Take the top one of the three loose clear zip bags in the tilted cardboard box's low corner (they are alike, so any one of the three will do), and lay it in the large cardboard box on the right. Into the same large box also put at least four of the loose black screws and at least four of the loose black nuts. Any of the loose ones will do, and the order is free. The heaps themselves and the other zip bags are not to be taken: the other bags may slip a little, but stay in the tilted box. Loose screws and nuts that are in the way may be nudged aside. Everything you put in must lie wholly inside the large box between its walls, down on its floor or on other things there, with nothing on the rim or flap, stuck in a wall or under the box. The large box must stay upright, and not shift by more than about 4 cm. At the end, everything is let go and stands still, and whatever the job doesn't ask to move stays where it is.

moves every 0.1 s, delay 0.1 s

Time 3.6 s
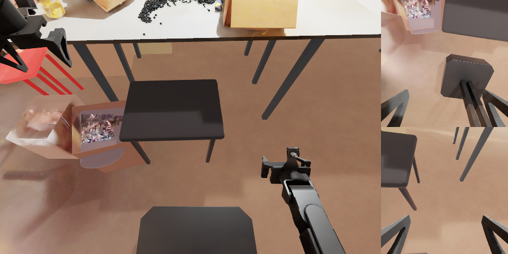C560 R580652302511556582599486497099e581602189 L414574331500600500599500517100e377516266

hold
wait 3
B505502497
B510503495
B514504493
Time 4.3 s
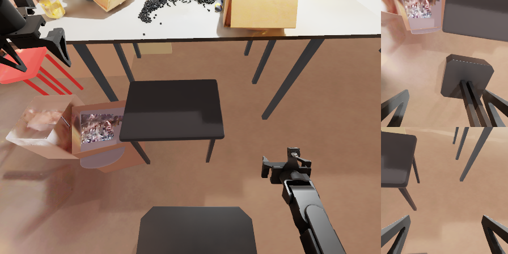C560 R580652302511556582599486496099e581602189 L414574331499600500599501517100e377516267

B518506492
B519506492
B520506491
B520506491
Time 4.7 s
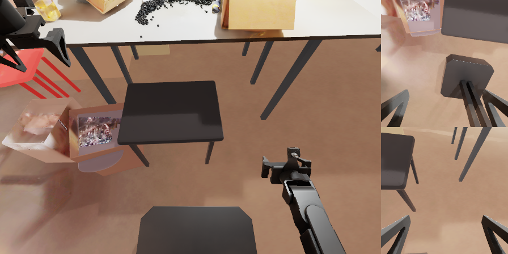C561 R579652300511556582599486496099e579603186 L412574329499600500599501517100e375516264

B520506491
B519506492
B519506492
B519506492
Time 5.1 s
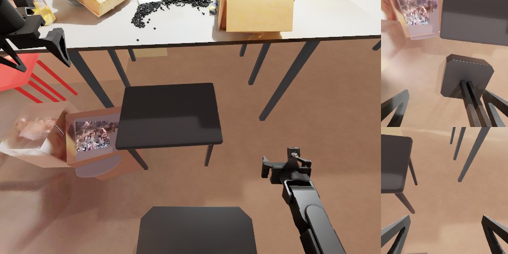C560 R579651303511556582599486496099e580601189 L412573332499600500599501517100e376514267

B519506491
B519506491
B519507491
B519507491
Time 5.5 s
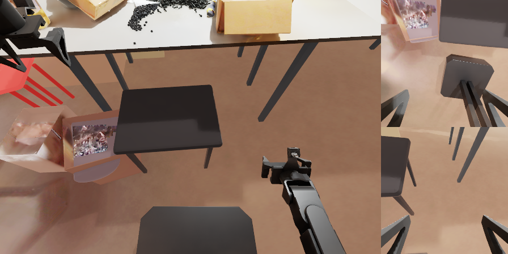C561 R581650304511556582599486497099e582600191 L414572333499600500598501518100e377513267

B520507492
B520506492
B520506492
B520506491
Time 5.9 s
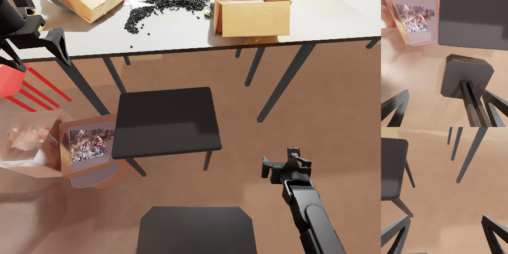C560 R579649302512556582599486495099e579599188 L412571333499600500599501516100e375513268

B519506491
B519506491
B519506491
B519506492
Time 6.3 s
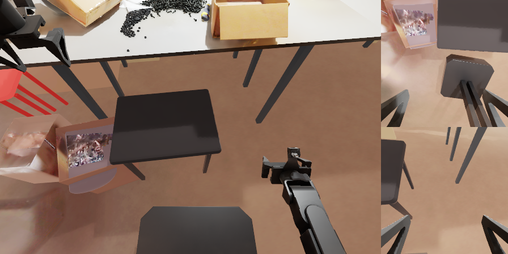C560 R580644303511556582599486496099e580595189 L413566332499600500599501517100e376508267

B519506492
B519506491
B519507491
B519507491
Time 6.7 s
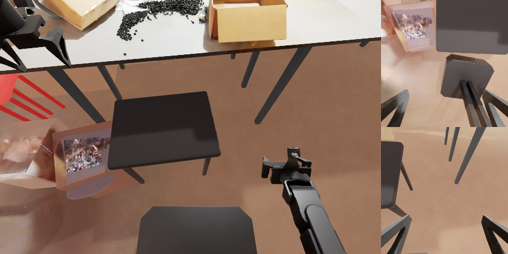C560 R583647305511556582599486497099e585598191 L417569334499600500598501517100e380511268

B519507491
B519506492
B520506492
B520506492
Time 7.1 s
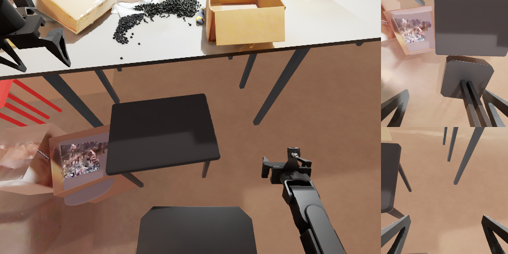C560 R580649306511556582599486497099e581600193 L413571335499600500598501518100e376513269

B520506492
B519506491
B519506491
B519506491
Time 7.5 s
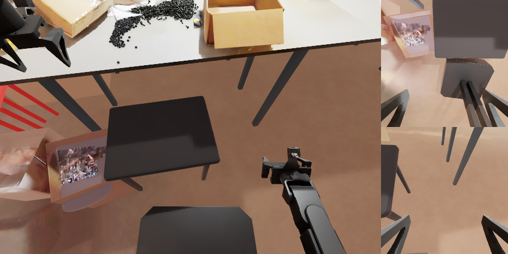C560 R580649305511556582599486496099e581600192 L414571335499600500599501517100e377513270

B519506491
B519507491
B519507492
B519507492
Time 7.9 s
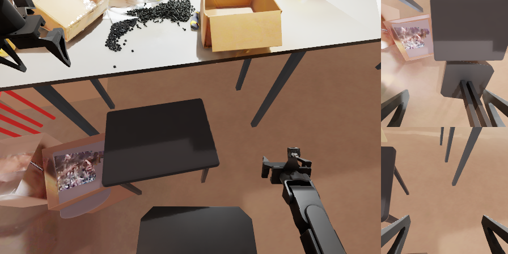C560 R579646305511556582599486496099e580597191 L413568334499600500599501517100e376510269

B519506492
B519506492
B519506491
B519506491
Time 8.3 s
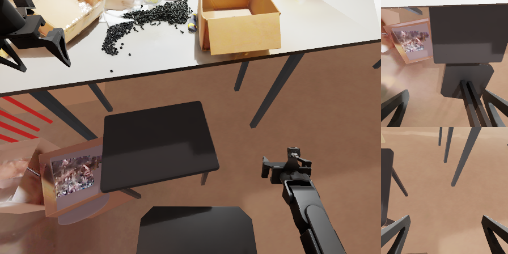C560 R577647306511556582599486496099e578598192 L411569335499600500599501517100e374511270

B519506491
B520506492
B520507492
B520507491
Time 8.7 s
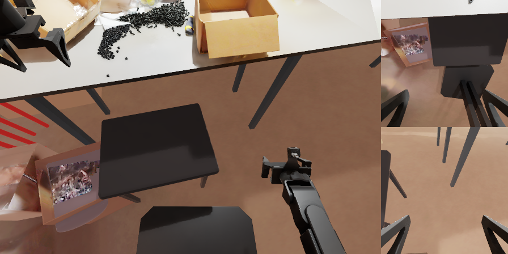C560 R580655302511556582599486496099e581605189 L414577332499600500599501517100e377519266

B519507491
B519506491
B519506491
B519506492
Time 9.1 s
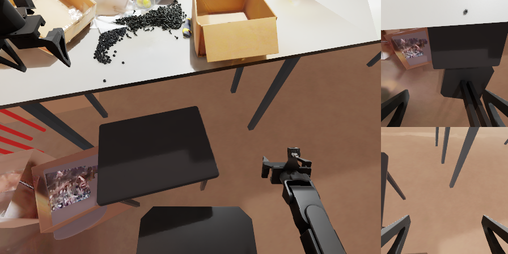C559 R582647305513556582599486494099e580598192 L415569338499600500599501515100e377511274

B519506492
B519507492
B519507492
B519507491
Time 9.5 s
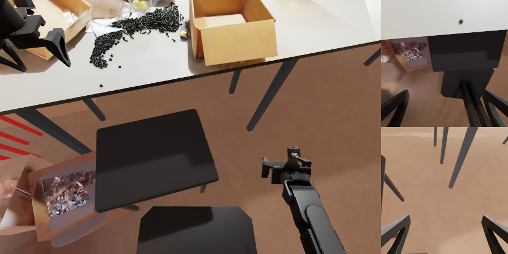C560 R579654306511556582599486496099e579604192 L412576336499600500599501517100e375518271

B519506491
B519506492
B519506492
B519506491
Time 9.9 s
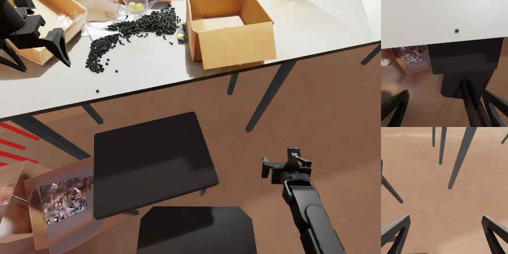C561 R581652304511556582599486496099e581602191 L414574334499600500599501517100e377516269

B519506491
B519506491
B519507492
B519507492
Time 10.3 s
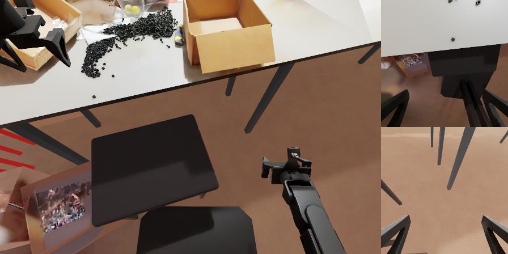C560 R576649306510556582599486497099e578599192 L409571334499600500598501518100e373513268

B519507492
B519506492
B519506491
B519506491
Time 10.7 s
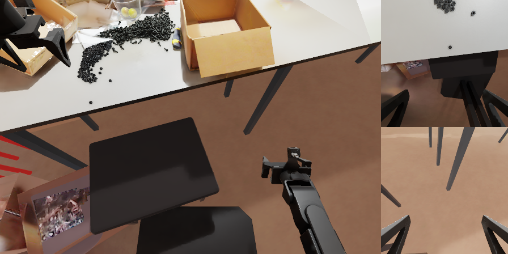C560 R581650305511556582599486496099e582600192 L414571334499600500599501517100e377513269

B519506491
B519506492
B520506492
B520506492
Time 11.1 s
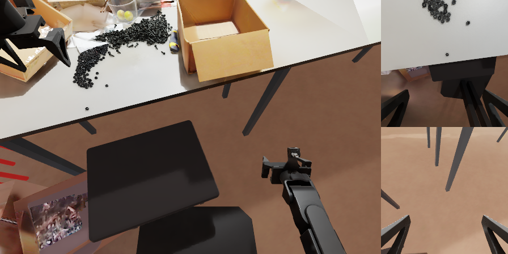C560 R579650305511556582599486496099e579601191 L413572335499600500599501517100e376514270

B520506491
B519506491
B519506491
B519505491
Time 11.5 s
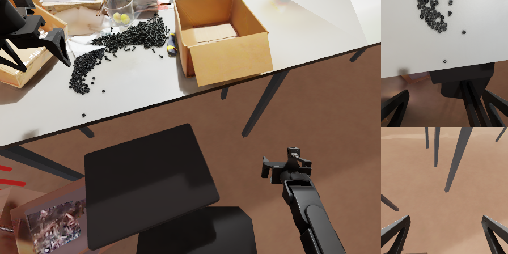C560 R580649306511556582599486497099e581599193 L413571335499600500598501517100e377512269

B519505491
B519505492
B520505492
B520505491
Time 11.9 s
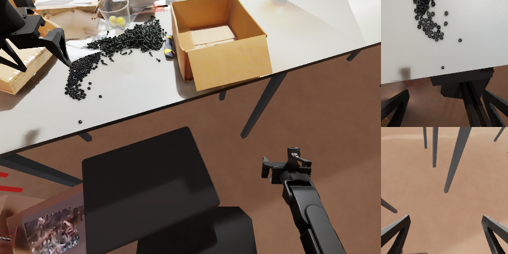C560 R580650305511556582599486496099e581600191 L413572334499600500599501517100e377514269

B520505491
B520505491
B520504492
B520504492
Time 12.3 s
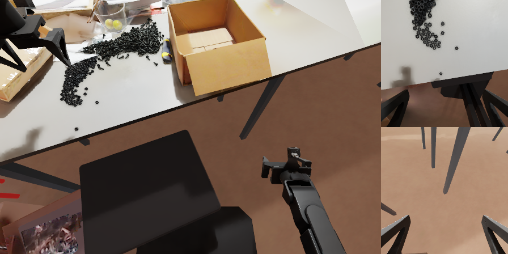C561 R576650301511556582599486496099e577601188 L409572330499600500599501517100e372514265

B519504492
B519505491
B519505491
B520505491
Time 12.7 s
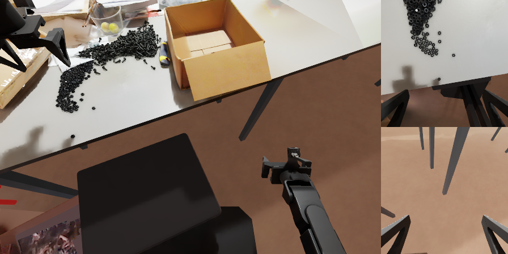C560 R579650299511556582599486497099e581600185 L412571327499600500598501518100e376513262

B520505491
B520505492
B520504492
B520504492
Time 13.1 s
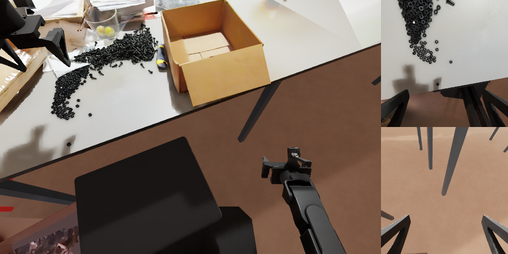C560 R577645304512556582599486495099e577596190 L410567335499600500599501516100e373509270

B520504491
B520505491
B519505491
B519505491
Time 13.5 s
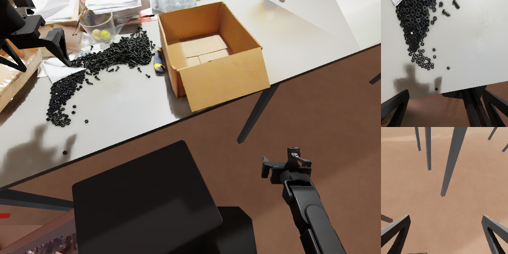C560 R582650305511556582599486497099e583600192 L415572334499600500598501517100e378514268

B519505492
B520505492
B520505492
B520504491
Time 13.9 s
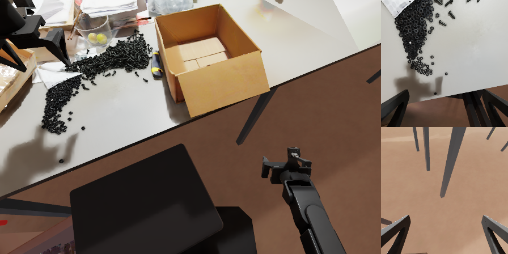C560 R580649303511556582599486497099e582599190 L413571332499600500598501518100e377513267

B520504491
B520504491
B520505491
B520505492
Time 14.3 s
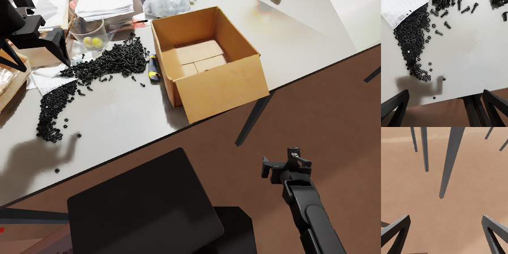C560 R578650305511556582599486497099e580601192 L411572334499600500598501518100e375514268

B515504494
B510502497
B505501498
hold
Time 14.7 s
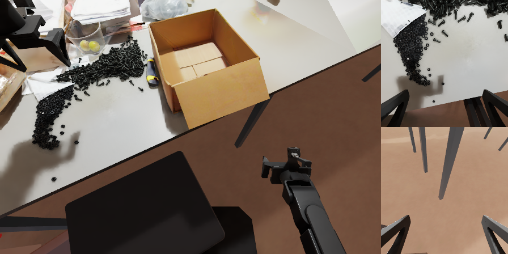C561 R581650302510556582599486497099e583600188 L414572330499600500598501518100e378514265

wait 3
L488503504502492502500
L476506507505485504500
L469509508505482506500
L467512505504481506500e500495499
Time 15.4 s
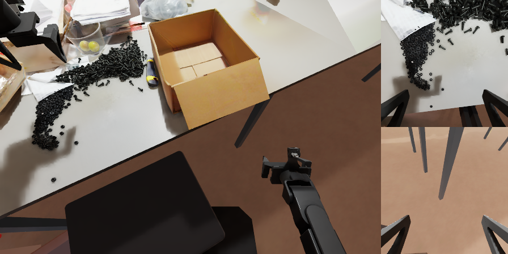C560 R582649303511556582599486496099e583599190 L409570337494600507594503534100e379512267

L466515503503481505500e500495500
L464510504503482506500
L465504509506481505477
L467508507505481505477
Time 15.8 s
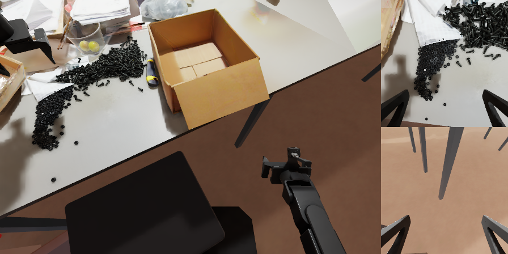C560 R582649303511556582599486496099e583599190 L397575339485598511583507555093e379512268

L470514504504482505490
L471517503503482504500
L475516506503483503500
L476515509504483504500
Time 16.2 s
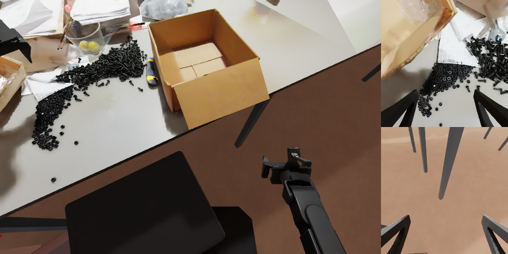C560 R582649303511556582599486496099e583599190 L383578341474596513564507576076e379516268

L477517507504483504500
L476519505504482504500
L475520505504482504500
L476522506504482503500
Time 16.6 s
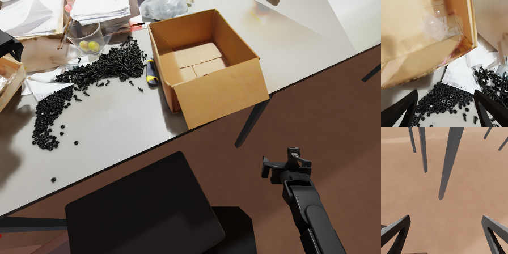C560 R582649303511556582599486496099e583599190 L371581344462591514542504591076e381522271

L477523505504482503500
L479523503503483503500
L488519500501489501500
L491518499500493499500
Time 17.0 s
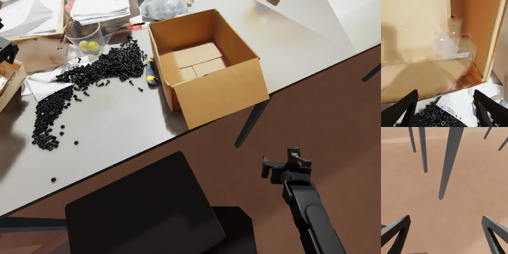C560 R582649303511556582599486496099e583599190 L362587347454588511520499598076e384531275

L489516499501495501500
L490517498500495501500
L495518498499496499500
L496514500
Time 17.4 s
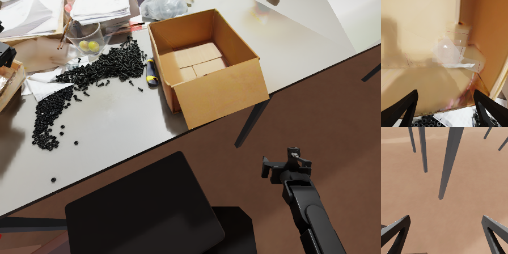C560 R582649303511556582599486496099e583599190 L357591347452587509512497599076e386536276

L497512499499498500500
L497511497
L498513498
L497513498
